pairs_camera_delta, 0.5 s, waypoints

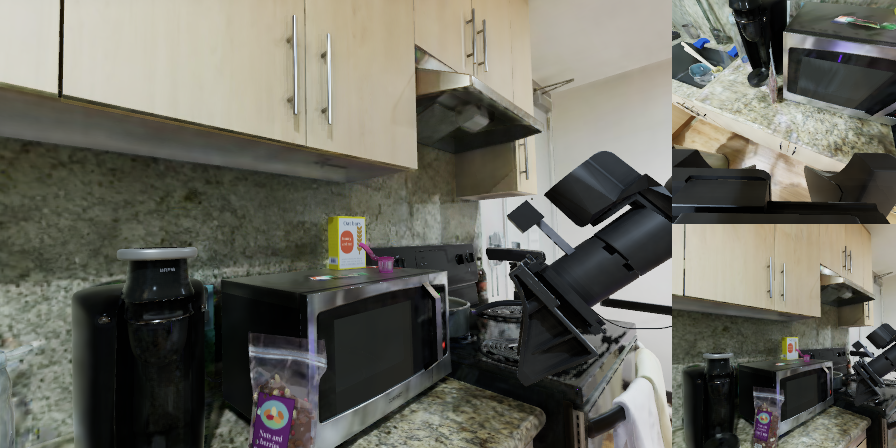R 225 162 377, -67 66 34, 48 4 87, 73. Camera 378, -2 -100 5

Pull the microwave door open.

position x=-35 y=+41 z=+189 rotation rx=+6.2 ry=+9.4 rz=+13.6
